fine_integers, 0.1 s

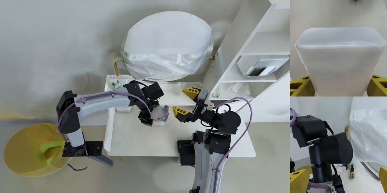R 118 -178 344, 55 83 10, 84 -55 -1, 85. L 122 -80 150, -11 -37 -92, -93 37 -4, 58. Camera -172 -37 878, 50 0 -87, -1 -100 -1
11765,-17806,34416,-15295,-8152,-16802,8466,12234,-7965,14990,15699,-23429,3590,5760

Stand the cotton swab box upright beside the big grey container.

11044,-16224,33856,-13652,-9566,-15449,8442,12000,-9099,20438,14812,-20599,5856,3680
